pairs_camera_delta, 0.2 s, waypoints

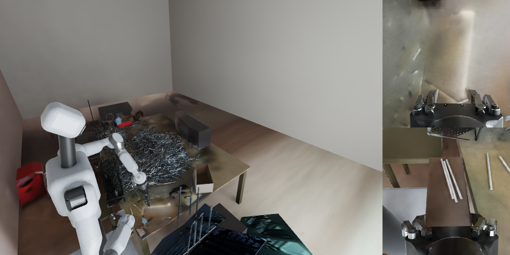R -510 745 1363, -35 51 78, 79 -28 54, 82. L -353 636 1517, 14 87 47, 25 43 -87, 54. Camera 1263, 0 -90 -45

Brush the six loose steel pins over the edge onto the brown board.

R: position x=-3 y=+1 z=+3 rotation rx=-0.4 ry=-0.1 rz=-0.1 grip=-42 | L: position x=+1 y=-1 z=+0 rotation rx=-0.1 ry=+0.0 rz=+0.0 grip=-1
